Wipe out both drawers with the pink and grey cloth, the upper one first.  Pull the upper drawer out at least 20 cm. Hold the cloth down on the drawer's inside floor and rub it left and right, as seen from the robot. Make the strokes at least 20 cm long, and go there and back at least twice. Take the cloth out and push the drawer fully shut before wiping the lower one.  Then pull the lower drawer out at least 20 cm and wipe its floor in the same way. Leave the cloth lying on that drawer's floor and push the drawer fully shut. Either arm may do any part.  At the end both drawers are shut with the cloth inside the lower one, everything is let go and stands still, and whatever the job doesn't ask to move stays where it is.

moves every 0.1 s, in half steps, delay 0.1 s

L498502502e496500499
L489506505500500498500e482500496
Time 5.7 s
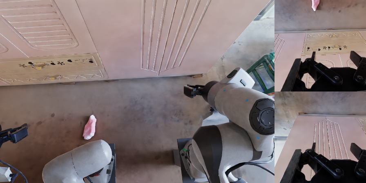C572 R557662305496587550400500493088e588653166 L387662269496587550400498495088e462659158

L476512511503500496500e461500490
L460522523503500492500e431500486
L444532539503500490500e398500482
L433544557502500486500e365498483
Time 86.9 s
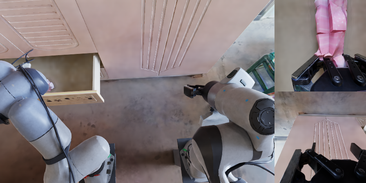C572 R557662305496587550400500493088e588653166 L324774347507600500504499400030e397639290

L614478482499492506490
L611480483501490506490
L609480487501490508490
L611480489501492508490
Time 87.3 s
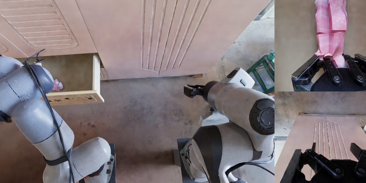C572 R557662305496587550400500493088e588653166 L339774347506600499503499400030e404632291

L611482489501492506490
L612484492501492506490
L612486494501492506490
L610488493503492506490
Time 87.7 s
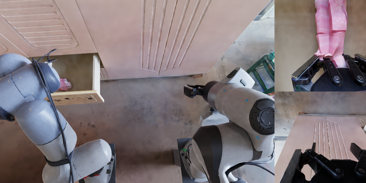C572 R557662305496587550400500493088e588653166 L354774348505600498504498400030e411627291

L612488496503492506490
L614488496503492506490e562460489
L610490495503492506490e562464489
L588490494501492504490
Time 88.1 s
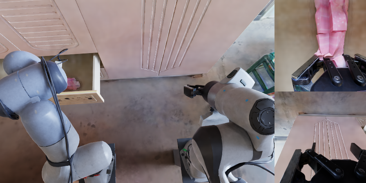C572 R557662305496587550400500493088e588653166 L368774349503600499504498400030e418624291

L576490493501492504490
L564490491503492505490
L556490490503492505490
L554488489503492505490
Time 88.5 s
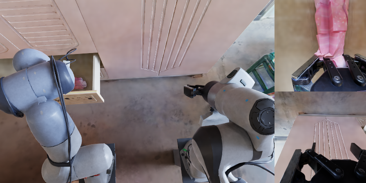C572 R557662305496587550400500493088e588653166 L377774350502600498503498400030e424622292

L552488491504492503490
L548488493504492503490
L544490492504492503490
L542490492504492503490
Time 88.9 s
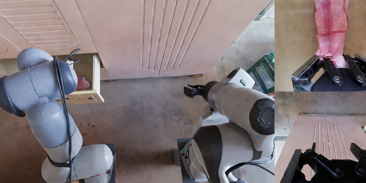C572 R557662305496587550400500493088e588653166 L381774350502600498503498400030e426621291

L541490494503492505490
L541488494504492503490
L535488493504492503490
L529488492504492503490
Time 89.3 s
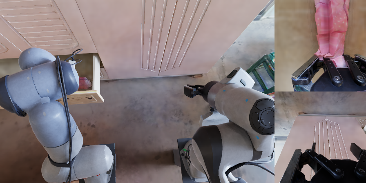C572 R557662305496587550400500493088e588653166 L384774350502600498503497400030e427621292

L523488491504492503490
L521488491506492503490
L521488493506492503490
L521486493506492503490
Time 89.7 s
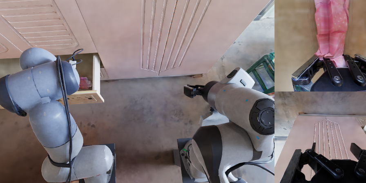C572 R557662305496587550400500493088e588653166 L385775350502600498504498400030e428621291

L521488493504494503490
L517490494
L510494497
L500496500
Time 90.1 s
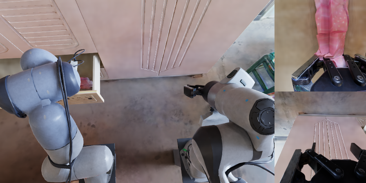C572 R557662305496587550400500493088e588653166 L388773349501600499507499400030e429619290

L492496503
L490498503
L489498505
L489498505
L489498505
L490498503
L489498505
L491498505
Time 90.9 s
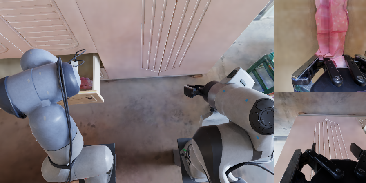C572 R557662305496587550400500493088e588653166 L389773348501600500507500400030e429619289

L491498505
L494498503
L496500501
hold
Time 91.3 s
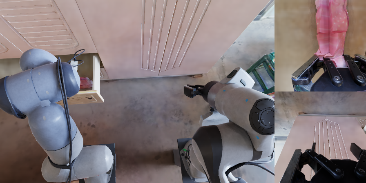C572 R557662305496587550400500493088e588653166 L388773349500600500507500400030e429619289

hold
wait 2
L500480500499500496490
L500458500
L500416500499500490490
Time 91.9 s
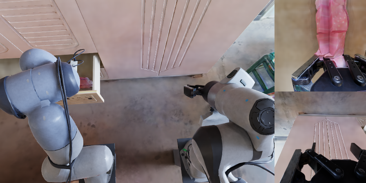C572 R557662305496587550400500493088e588653166 L387772349500600500507499400030e429618289

L502378498502498486490
L508350497503498482490
L511336495503500482490
L513334494503500482490
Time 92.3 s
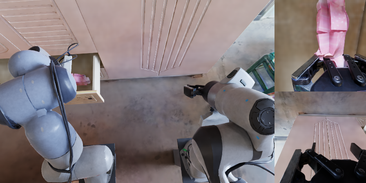C572 R557662305496587550400500493088e588653166 L386758350506600499507499400030e429612280

L515340494503500482490
L515346496503498482490
L514350498503498482490
L512356486502498484490
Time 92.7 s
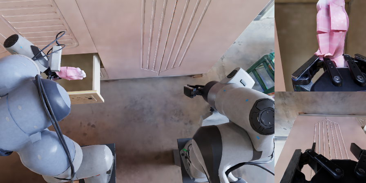C572 R557662305496587550400500493088e588653166 L386734349515599500507499400030e430603265

L512360473502500484490
L511388449502500486490
L512414431502500488490
L513438423501500490490
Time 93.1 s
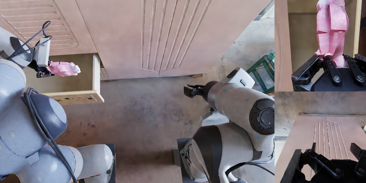C572 R557662305496587550400500493088e588653166 L385715345522598500507499400030e431599254

L519464412503500490490
L524482404503502492490
L526490403505504493490
L526494399505504493490
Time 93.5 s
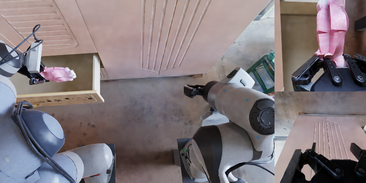C572 R557662305496587550400500493088e588653166 L384709332525597500509497400030e432597243

L526492399507506493490
L526492401507506495490
L526492401507506495490e542502405
L526492403509506495490e547506408
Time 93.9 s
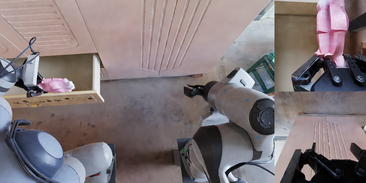C572 R557662305496587550400500493088e588653166 L384709317527596499510496401030e435597232

L524492404509506495490
L524498404506506497490
L523504406506506497490
L523508410506506497490
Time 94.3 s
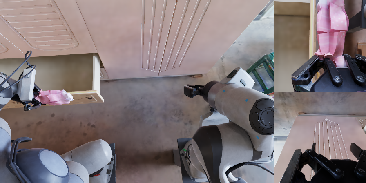C572 R557662305496587550400500493088e588653166 L384709302529596499510496401030e440597222

L519526420509506495490
L514542427509506495490
L511552435508506497490e525506477
L506568456508506499490e510500503
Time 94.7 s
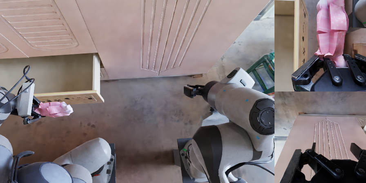C572 R557662305496587550400500493088e588653166 L385714288531595499509496401030e443598216

L500580472508506501490
L496588483508506501490
L491598491504504501490
L486606496
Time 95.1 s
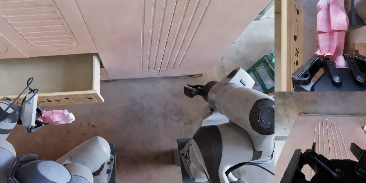C572 R557662305496587550400500493088e588653166 L384724282531595501509499400030e443598217

L486608500
L487610506
L488610510
L488608510
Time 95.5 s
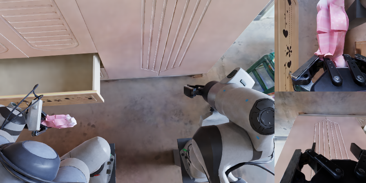C572 R557662305496587550400500493088e588653166 L382738280531595501508498400030e435597227

L487610508
L483610506
L479608503
L473608502
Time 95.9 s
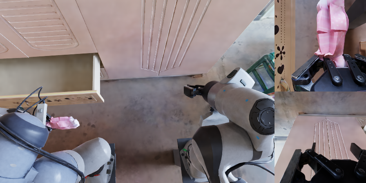C572 R557662305496587550400500493088e588653166 L381752279532595502508500400030e426598243

L471610502
L473610502e422562624
L474614500e418570612
L474614498
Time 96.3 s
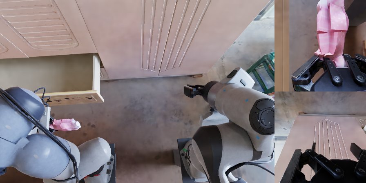C572 R557662305496587550400500493088e588653166 L379766279532595502508499400030e417604259

L474612496
L474614496
L476614497
L478614497
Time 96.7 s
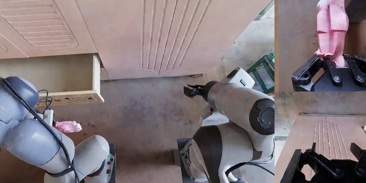C572 R557662305496587550400500493088e588653166 L376780278532595501507499400030e405614270

L480614497
L480616495
L480614495
L482616496
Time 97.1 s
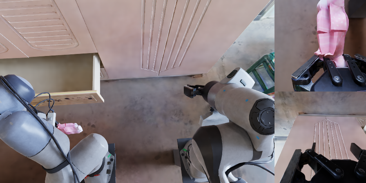C572 R557662305496587550400500493088e588653166 L373794277533595501507498400030e395626276

L482616496
L484614496
L486614496
L488616496
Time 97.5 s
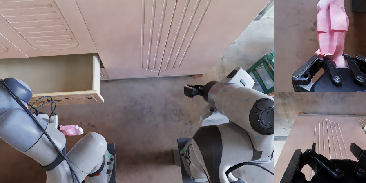C572 R557662305496587550400500493088e588653166 L371809276533594501507498400030e385639279

L488614496
L492616497
L494616499
L496614499
